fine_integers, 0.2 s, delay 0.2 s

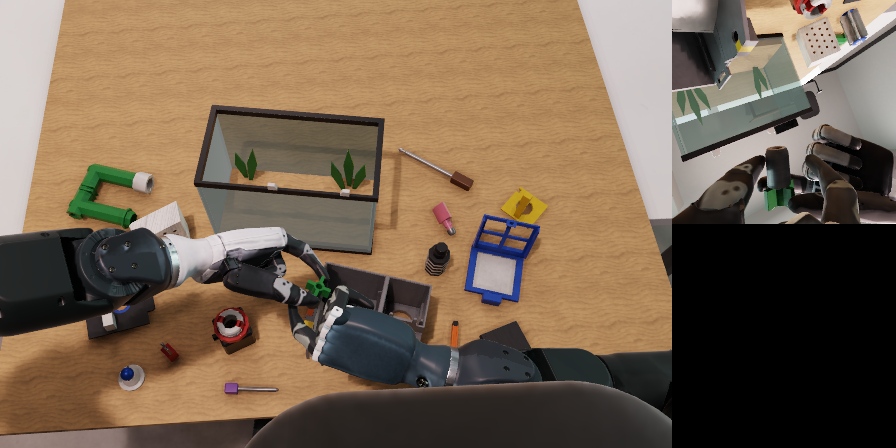R 356 52 214, 83 45 -32, -33 87 36, 31, tips 11 93 174, 12 142 182, -3 97 122, -22 100 124, -41 101 123. L 359 39 235, -46 -78 -43, 88 -33 -34, 26, tips -10 96 175, -10 141 186, 4 98 123, 23 100 124, 41 103 123. Camera 109 34 886, 45 -2 -89, -5 -100 0
35628,5222,21430,-1043,19431,5969,3081,1117,9300,17405,1158,14167,18222,-315,9700,12216,-2248,9960,12414,-4109,10117,12341,35915,3935,23508,18167,15738,-14363,2570,-972,9596,17483,-1028,14085,18583,374,9803,12280,2301,10038,12394,4145,10276,12309

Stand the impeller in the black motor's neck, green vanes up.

34045,4100,22094,-1017,19493,5847,3722,1115,9355,17391,1158,14095,18215,-315,9700,12216,-2248,9960,12414,-4109,10118,12338,35885,3933,23500,18169,15735,-14372,0,-973,9590,17484,-1028,14087,18583,374,9803,12280,2301,10038,12394,4144,10277,12304
